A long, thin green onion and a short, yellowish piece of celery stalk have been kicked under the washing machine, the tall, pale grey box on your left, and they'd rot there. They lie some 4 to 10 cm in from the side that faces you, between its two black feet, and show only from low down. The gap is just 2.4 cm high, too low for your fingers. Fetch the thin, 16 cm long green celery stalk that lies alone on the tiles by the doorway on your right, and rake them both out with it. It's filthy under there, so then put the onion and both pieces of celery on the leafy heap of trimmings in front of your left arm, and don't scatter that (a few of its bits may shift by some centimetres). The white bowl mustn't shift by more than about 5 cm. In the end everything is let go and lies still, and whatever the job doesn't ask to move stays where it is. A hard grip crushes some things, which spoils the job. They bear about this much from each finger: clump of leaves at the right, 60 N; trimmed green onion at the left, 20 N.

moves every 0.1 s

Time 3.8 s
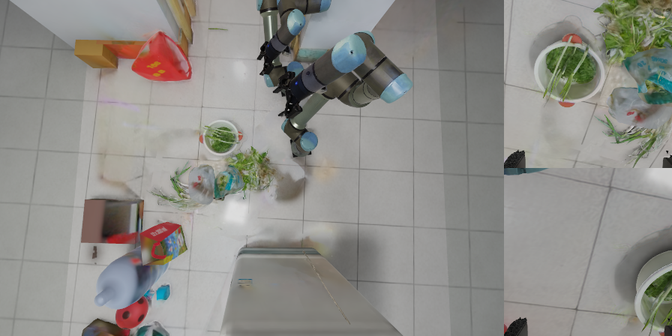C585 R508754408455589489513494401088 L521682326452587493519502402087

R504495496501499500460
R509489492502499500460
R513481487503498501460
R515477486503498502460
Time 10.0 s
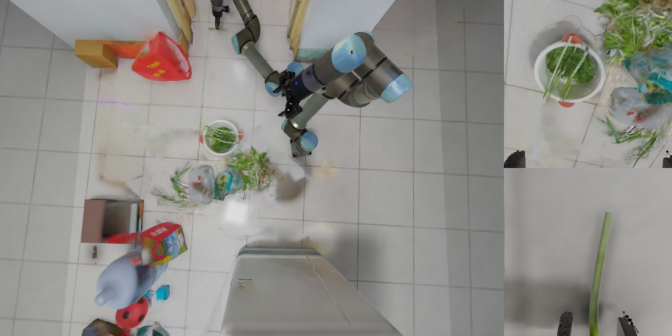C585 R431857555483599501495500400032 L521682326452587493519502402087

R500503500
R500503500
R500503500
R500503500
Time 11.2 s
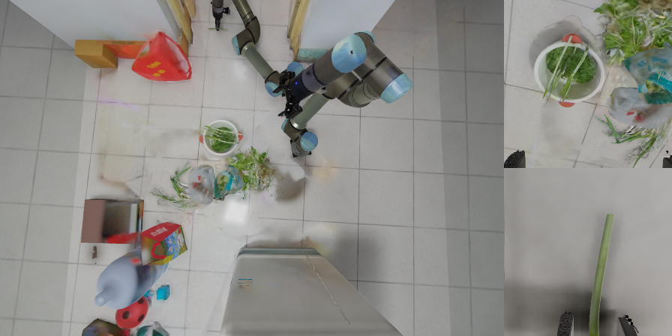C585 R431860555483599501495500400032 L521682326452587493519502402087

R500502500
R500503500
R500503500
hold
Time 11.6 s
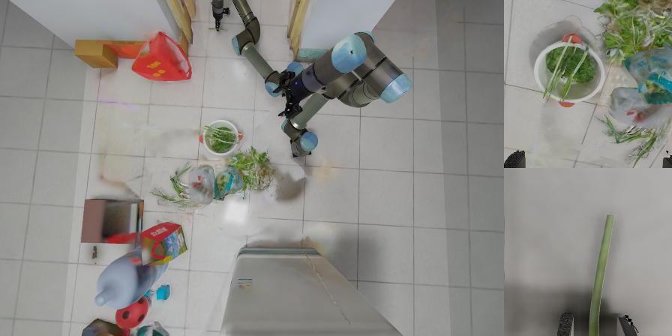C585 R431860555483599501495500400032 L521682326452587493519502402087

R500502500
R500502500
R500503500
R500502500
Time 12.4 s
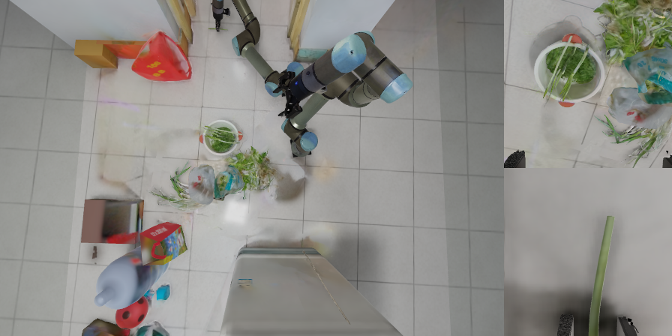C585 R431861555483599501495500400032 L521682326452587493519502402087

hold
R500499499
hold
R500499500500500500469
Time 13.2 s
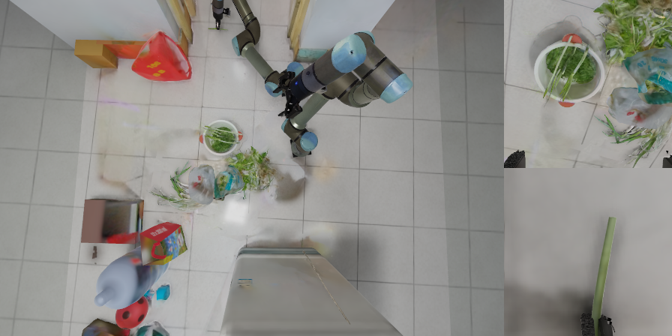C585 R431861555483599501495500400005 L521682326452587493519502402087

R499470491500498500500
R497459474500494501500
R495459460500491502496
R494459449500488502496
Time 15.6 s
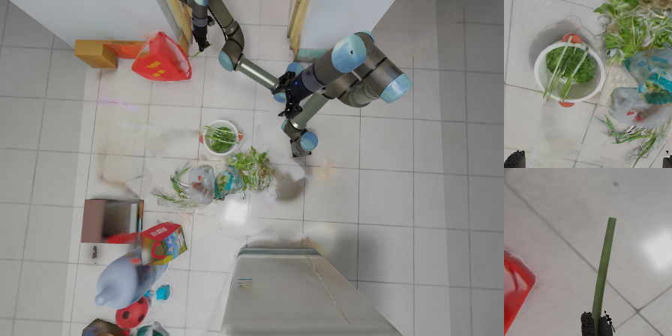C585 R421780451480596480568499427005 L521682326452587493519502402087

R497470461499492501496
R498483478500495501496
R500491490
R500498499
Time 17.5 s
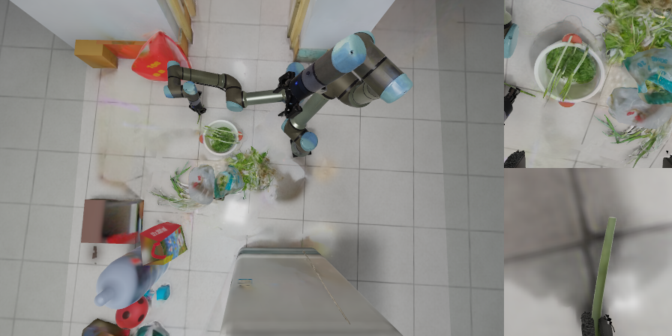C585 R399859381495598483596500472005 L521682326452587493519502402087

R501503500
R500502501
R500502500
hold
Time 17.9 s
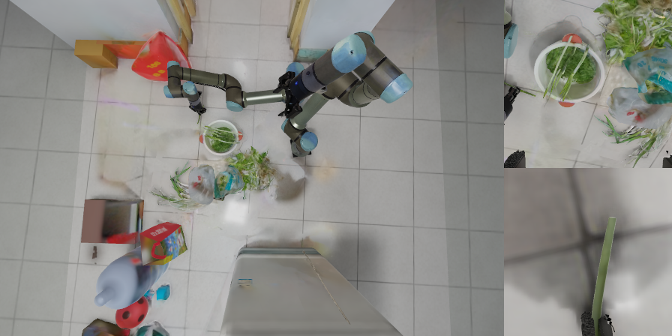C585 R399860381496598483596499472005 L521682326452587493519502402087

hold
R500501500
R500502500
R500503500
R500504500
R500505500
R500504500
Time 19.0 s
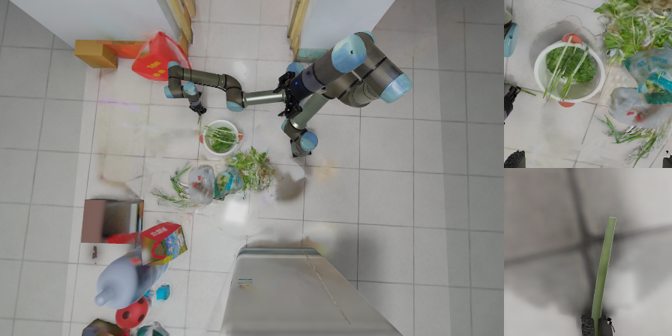C585 R399861381495598483596500472005 L521682326452587493519502402087

hold
R500499500
R500498500
R499497500
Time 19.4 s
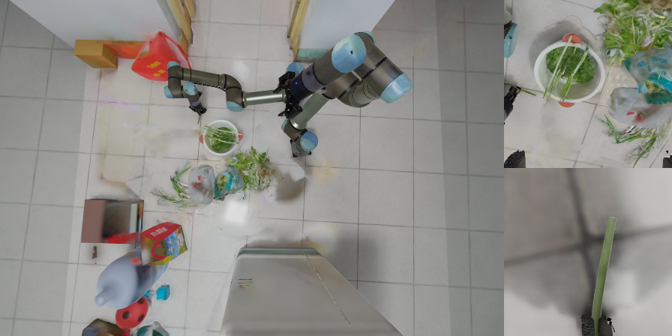C585 R399861381496598483596499472005 L521682326452587493519502402087

R499498500
R499498500500500501528
R500499500500500501528
R500499500500500500528
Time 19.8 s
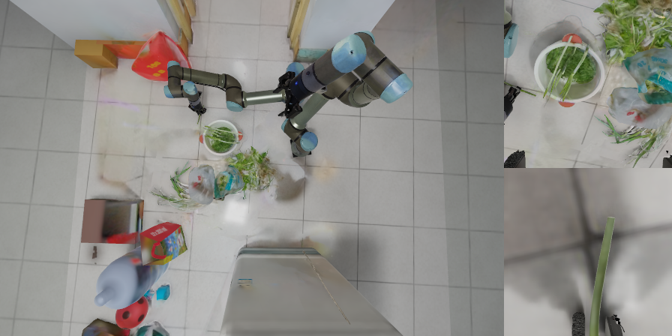C585 R399860381495598483596500472022 L521682326452587493519502402087

R501501500500500499516
hold
R499498500
hold
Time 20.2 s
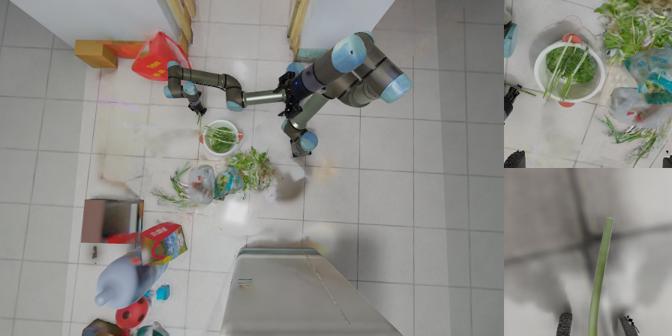C585 R399861381496598483596499472032 L521682326452587493519502402087

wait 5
R501484502
R502469503500501501500
R509455517499505501500
R515455530498509501500
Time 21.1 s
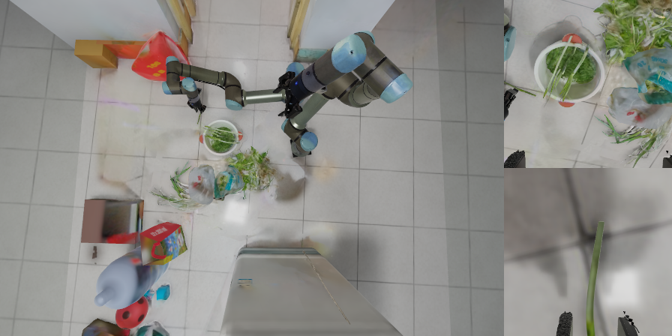C585 R401849385494598483595500468032 L521682326452587493519502402087

R522457544498512501500
R524465547498513500500
R525467548498513501500
R524467548498514501500
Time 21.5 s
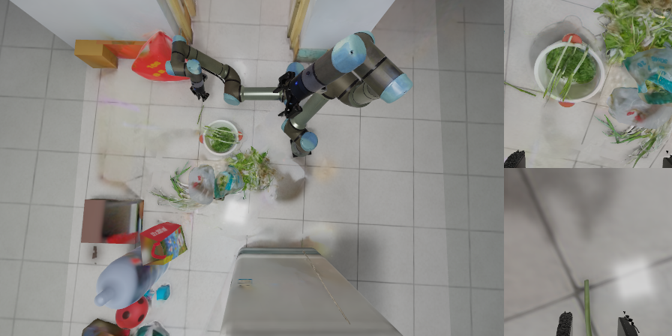C585 R409835402490598481589501453032 L521682326452587493519502402087

R525467548498513501500
R525466549498514501500
R525466548497513501500
R524465548498514501500
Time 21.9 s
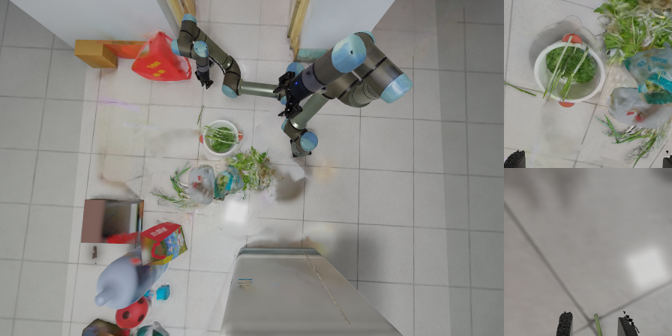C585 R417824417485597481580500441032 L521682326452587493519502402087

R524464548498513501500
R524463549498514502500
R524464549498514502500
R524463548498514502500
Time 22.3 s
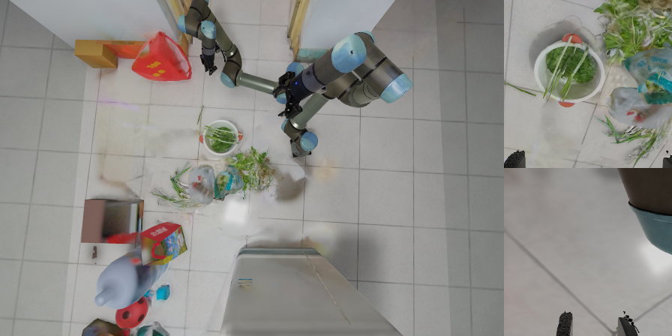C585 R427809437480596481567500426032 L521682326452587493519502402087

R525464548499513502500
R525463548499513502500
R525464549499513502500
R524464548498514502500
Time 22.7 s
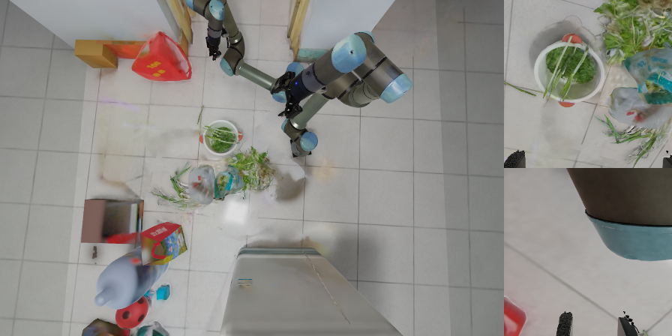C585 R435797452475595483556500417032 L521682326452587493519502402087

R524464549499514503500
R524463548499514503500
R522468542499511502500
R519473536499510502500
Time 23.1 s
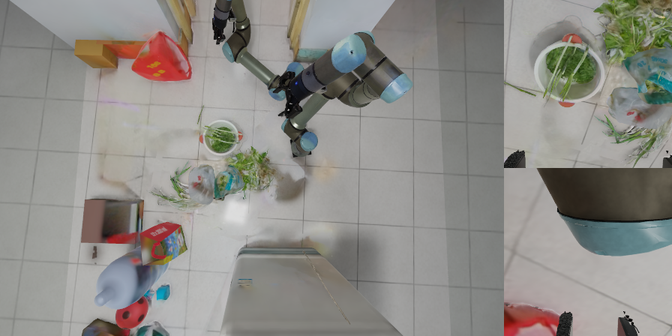C585 R444783471469594487540500408032 L521682326452587493519502402087

R510485520500505501500
R504493509
hold
hold
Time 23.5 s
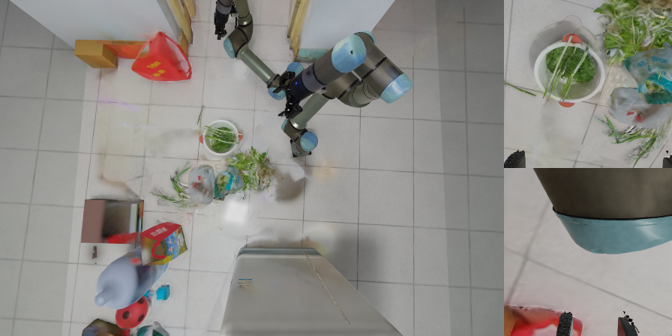C585 R446780475468594488537501407032 L521682326452587493519502402087

hold
L500499500500500500460
L500497500500500500460
L500497500500500500460
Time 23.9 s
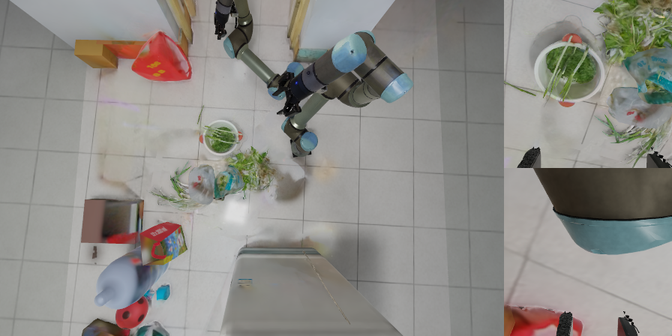C585 R446780475468594488537501407032 L522681327452587493519502402070

L500498500500500500460
L500500500500500500472
L500500500500500500480
L500500500500500500492
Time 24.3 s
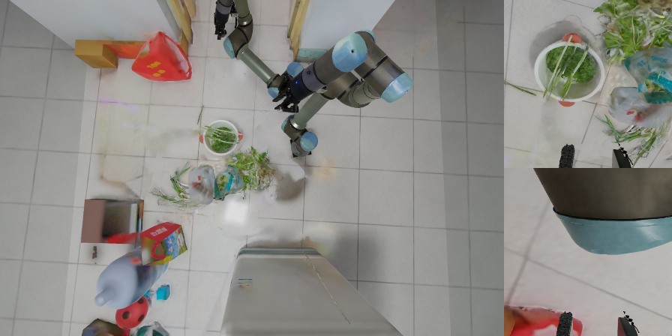C585 R446780475468594488537501407032 L522681327452587493519502402027

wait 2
L498501498
L492503492501498498500
L483506483503496497500
L472509474504493495500
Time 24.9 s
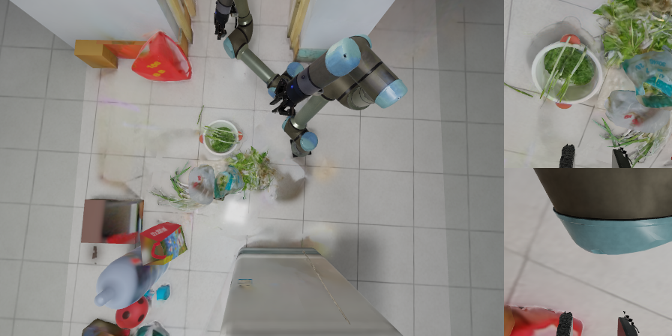C585 R446780475468594488537501407032 L518682323454589493522504402027

L463513468504492494500
L452520466504490492500
L442526466504488492500
L433533469503487491500
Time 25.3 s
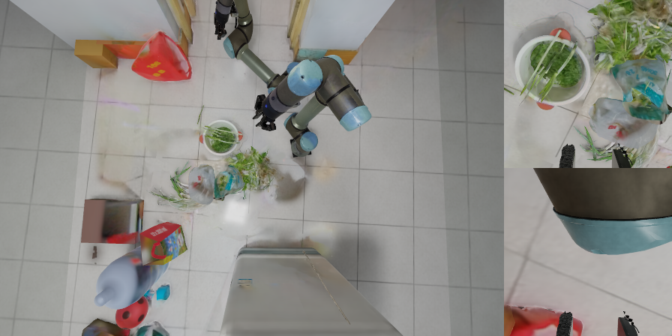C585 R446780475468594488537501407032 L500690311463593492535506406027

L425539474502486491500
L419547481500485491500
L414552491499484492500
L413559500498485493500
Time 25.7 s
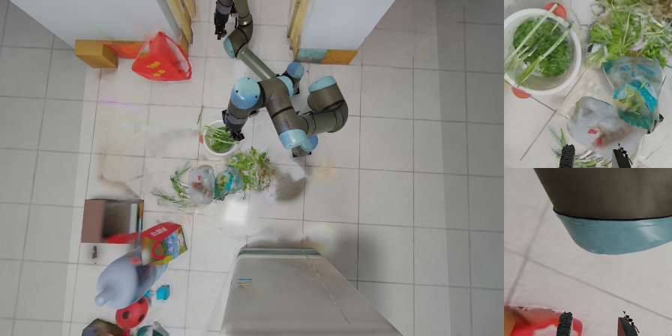C585 R446780475468594488537501407032 L470707304476596486552501415027

L414563510497485494500
L419565519495486496500
L425566527494487497500
L433564532494488498500
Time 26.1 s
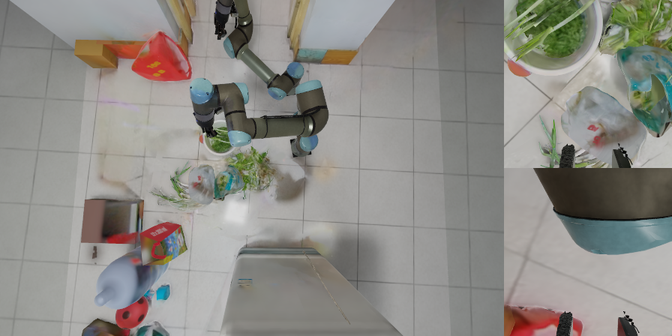C585 R446780475468594488537501407032 L442730311484596477566493425027

L442560534494489499500
L452554533494491500500
L462545530495493501500
L473535524496495500500
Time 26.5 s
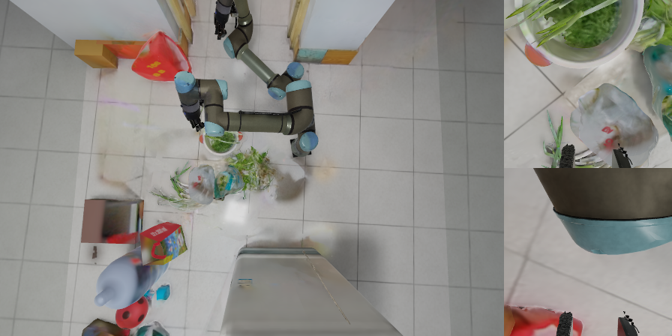C585 R446780475468594488537501407032 L425749323487594469574488434027

L484522516498497500500
L493509507
L498502502
hold
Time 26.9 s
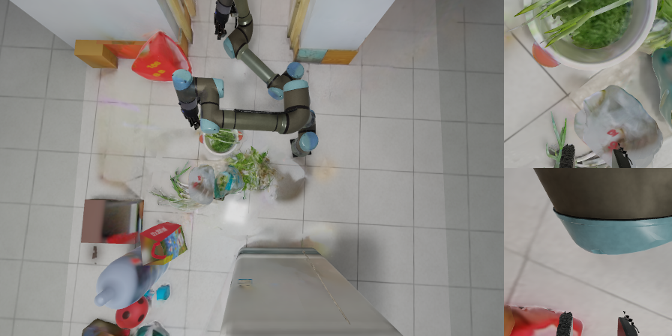C585 R446780475468594488537501407032 L422752326488594467575487435027

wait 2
L496506504499499500500
L487520514498497501500
L475540530496494502500
L465561547493492503500
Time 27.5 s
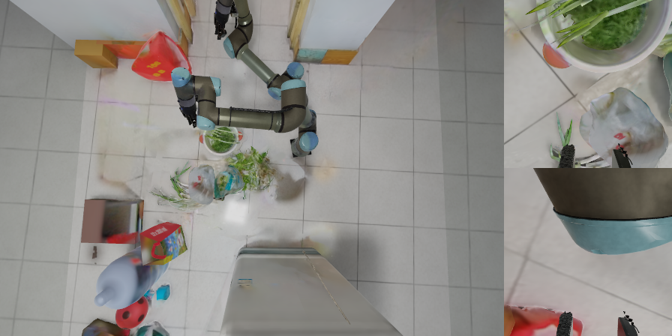C585 R446780475468594488537501407032 L416762332488592464578487439027

L460579563491490504500
L462593576489490507500
L468602586489490509500
L478606591489491512500
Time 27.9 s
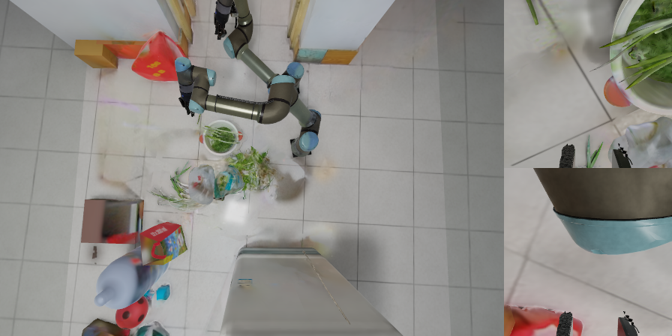C585 R446780475468594488537501407032 L404790356486587452586486450027

L489604591490491513500
L500596585491493514500
L507583573493495512500
L509565555495497510500
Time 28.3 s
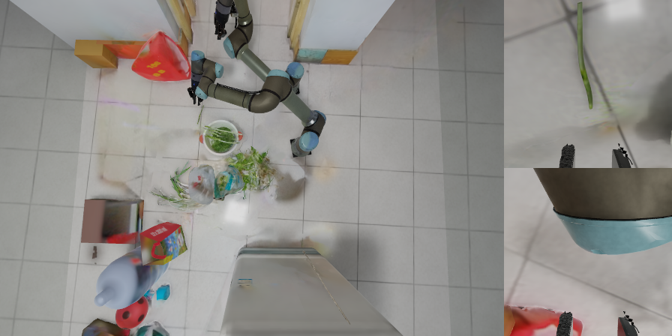C585 R446780475468594488537501407032 L403828389476577440592497460027

L507542534497498506500
L504519515498499503500
L501504504
hold
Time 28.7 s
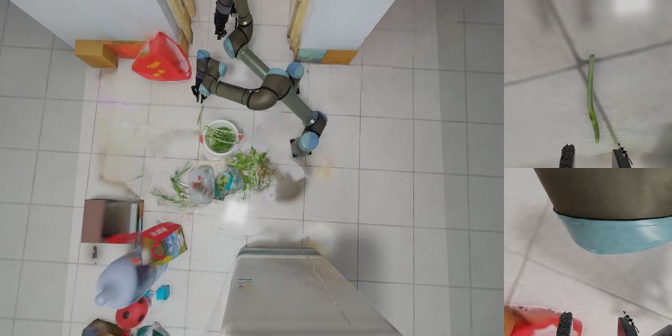C585 R446780475468594488537501407032 L405836395474574438592500461027

hold
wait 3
L499523499501500500500
L499564497503500499500
L501583495504500498500
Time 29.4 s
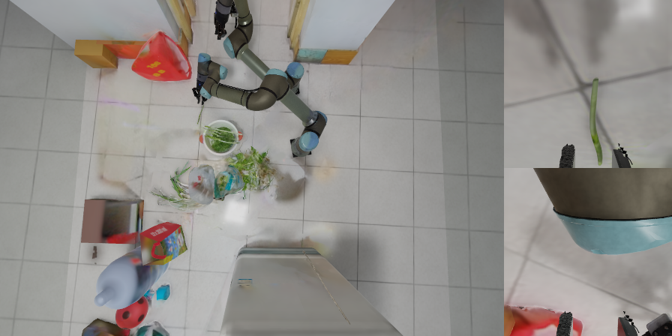C585 R446780475468594488537501407032 L404848395474576440592500461027

L501556495
L501518498
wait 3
L500502499
L500503499
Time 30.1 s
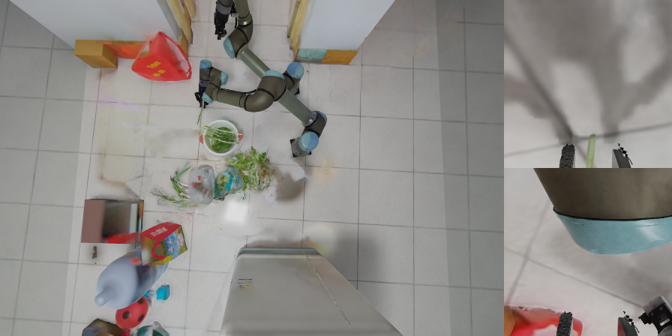C585 R446780475468594488537501407032 L404858395475577441592500461027

L500503499
L500503500
L500503500
L500504500
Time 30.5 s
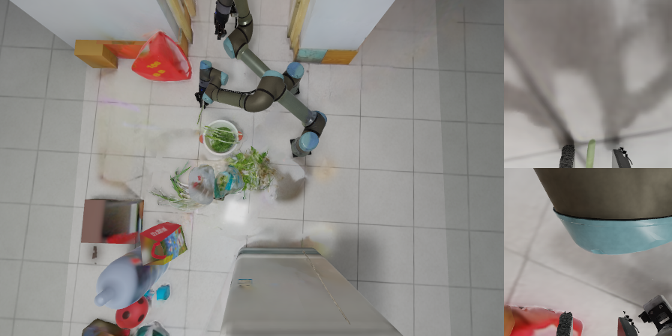C585 R446780475468594488537501407032 L404859394475577441592500461027

L500503500
L500503500
L501503500
L500503500
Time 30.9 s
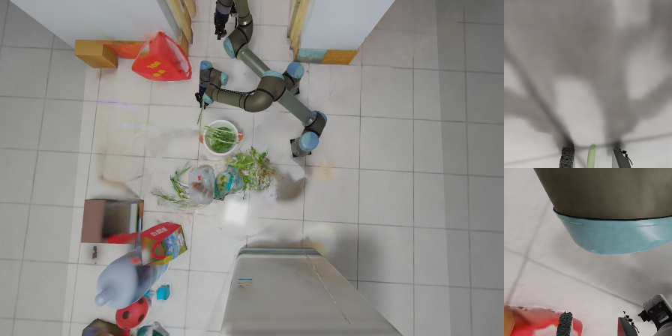C585 R446780475468594488537501407032 L404860394475577441592500461027

L500503500
L500504500
L500500500
hold
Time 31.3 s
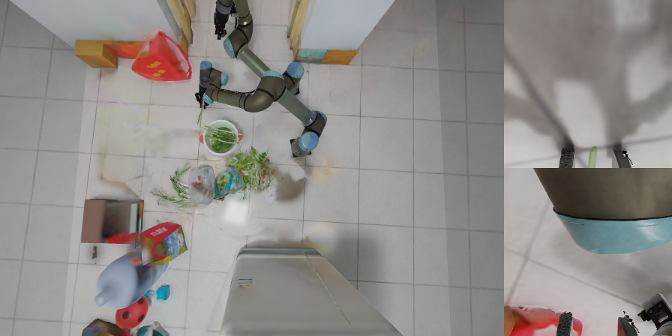C585 R446780475468594488537501407032 L404860394475577441592500461027

L501499500
L500498500
L500497500
L499497501
L499497501
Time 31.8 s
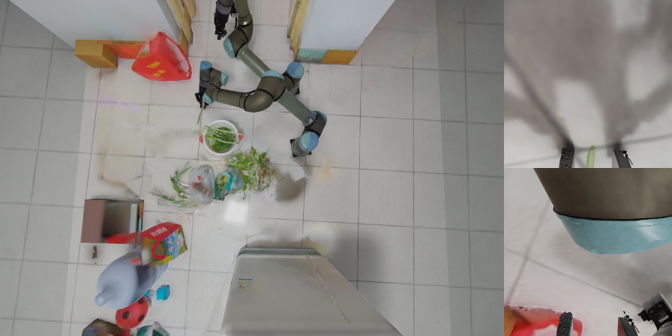C585 R446780475468594488537501407032 L404860394475577441592499461027

L499497501
hold
hold
L500498501500500500473
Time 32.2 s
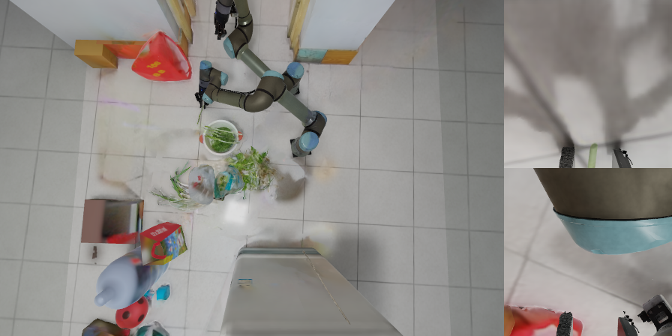C585 R446780475468594488537501407032 L404859394475577441592500461027

L500498501500500500473
L500498501500500501474
L500499501500500501490
L498485497500501501500
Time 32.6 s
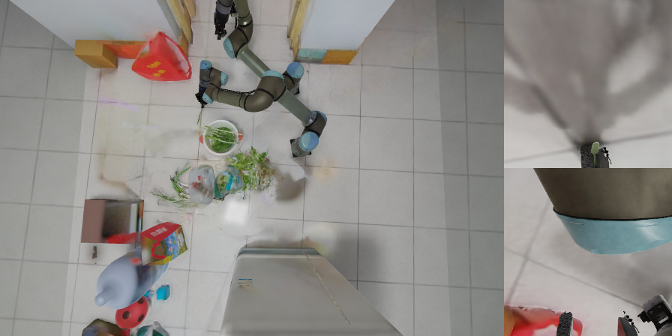C585 R446780475468594488537501407032 L404859395475577441592500461003

L497472494499502500500
L488461478497508501500
L480461464495512502498
L474462453495515503498
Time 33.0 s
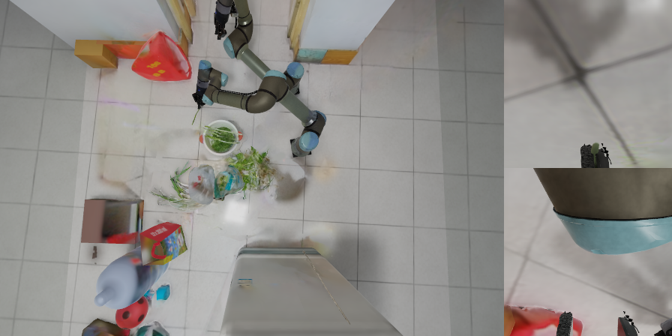C585 R446780475468594488537501407032 L399846386467574441587500452003

L474462453495515503498
L475464453495515503498
L475463453494516504498
L475463453495516504498
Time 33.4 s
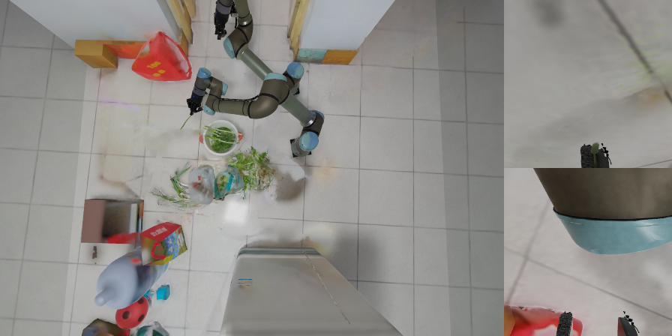C585 R446780475468594488537501407032 L391834372455569444578500437003

L475463454495516504498
L474464454496515504498
L474464454495515505498
L478468459496513504498
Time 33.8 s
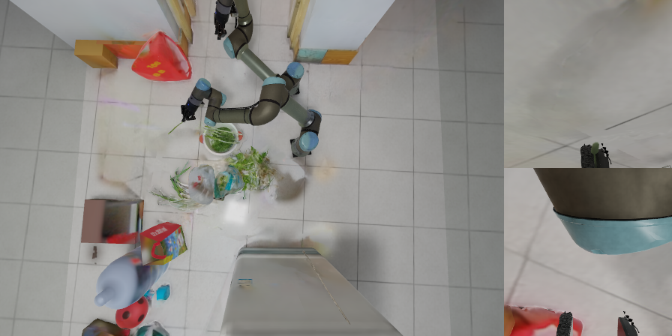C585 R446780475468594488537501407032 L382821356441563451564500423003

L482473465497512504498
L490485480499507502498
L496494491
hold
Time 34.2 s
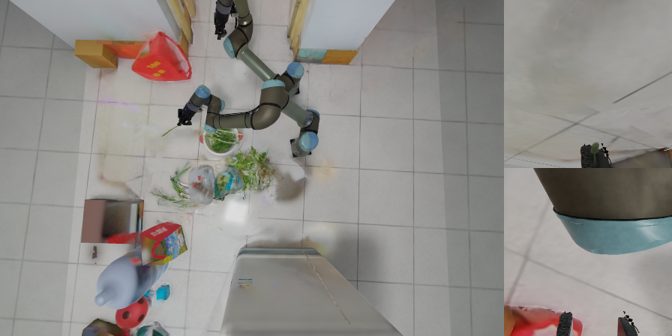C585 R446780475468594488537501407032 L377814347433560456556500417003

hold
L501499492
L504497469500499500498
L510494437501498501498
L520491405502497502498
L533487384502497503498
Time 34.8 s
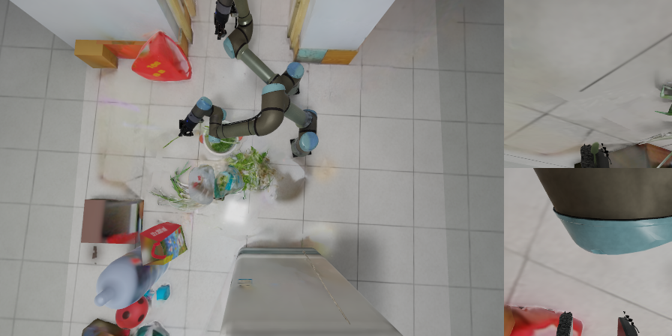C585 R446780475468594488537501407032 L382811323434560455558503418003

L548484371500497503498
L564482368499496504498
L578481372498496505498
L590480383496496506498
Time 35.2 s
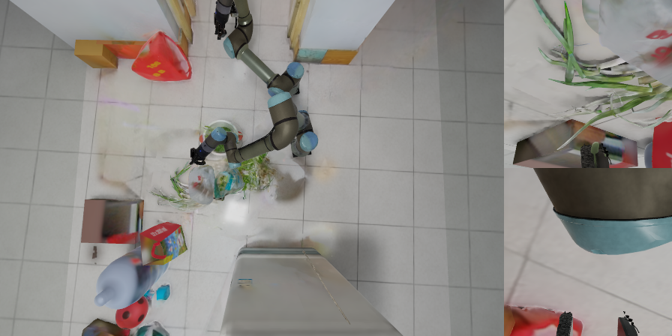C585 R446780475468594488537501407032 L405805276433556451561505421003

L595481400494497506498
L596483420493497505498
L589485439493497504498
L577487457493498503498
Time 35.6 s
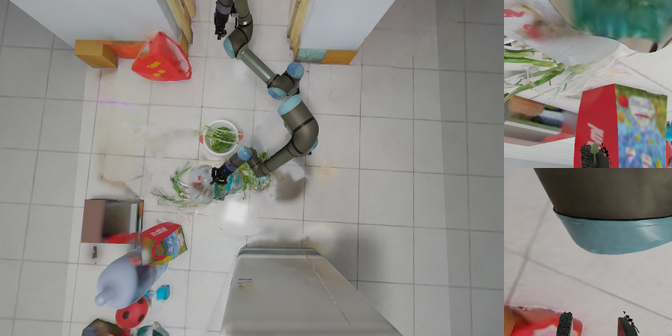C585 R446780475468594488537501407032 L435799250431548445564503423003

L559490472494498503498
L537494485496499502498
L516498494
L504500499
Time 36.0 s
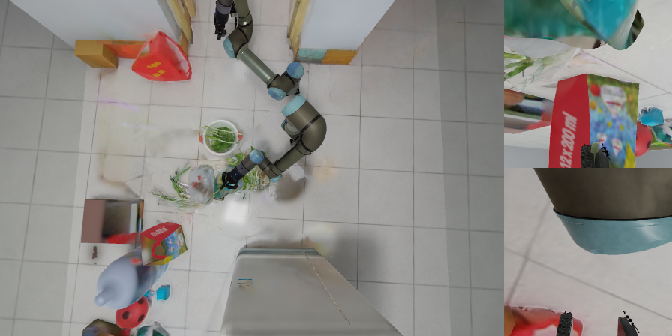C585 R446780475468594488537501407032 L451796243431543442565500424003

hold
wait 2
L503504494500499500498
L512513480500496500498
L527526461500492500498
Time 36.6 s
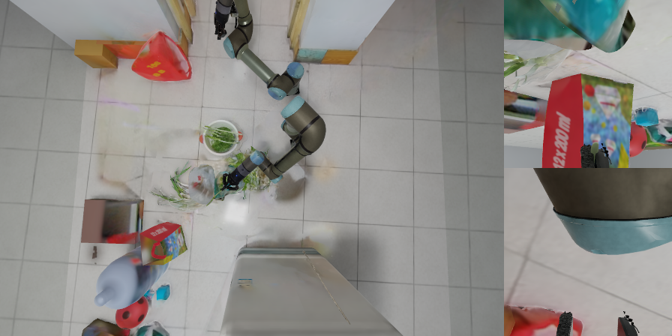C585 R446780475468594488537501407032 L454799239433542439567500426003

L544539444500487500498
L560548432500484500498
L576554428499481500498
L591557429499479501498
